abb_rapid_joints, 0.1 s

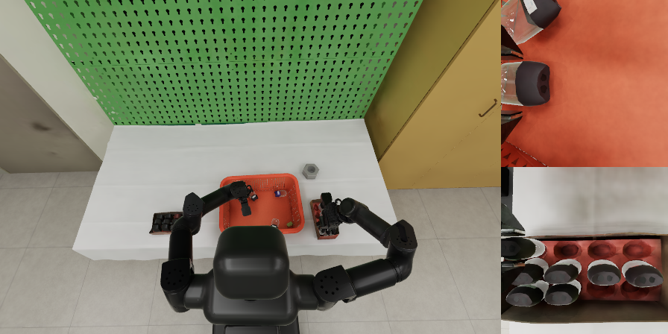R joints -81 -73 108 -103 -131 52 -44, 342 -361 103, 2 -1 -100, 5 -100 1, 24. L joints -67 13 -103 -53 -43 -14 -52, 572 80 21, 36 10 -93, -27 96 0, 52. Camera -89 -21 1403, 53 3 -85, 1 -100 -2
T_ROB_R: MoveAbsJ [-81.3,-73.3,108.5,-102.8,-131.2,51.8,-44.3], vmax, fine, tool0;
T_ROB_R: g_MoveTo 23.9;
T_ROB_L: MoveAbsJ [-67.3,12.8,-102.8,-52.5,-42.6,-14.1,-52.5], vmax, fine, tool0;
T_ROB_L: g_MoveTo 52.4;

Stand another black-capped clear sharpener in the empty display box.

T_ROB_R: MoveAbsJ [-80.6,-72.8,108.8,-102.1,-130.2,51.0,-43.3], vmax, fine, tool0;
T_ROB_R: g_MoveTo 0.0;
T_ROB_L: MoveAbsJ [-67.2,12.5,-102.8,-52.0,-42.5,-14.2,-52.4], vmax, fine, tool0;
T_ROB_L: g_MoveTo 54.0;
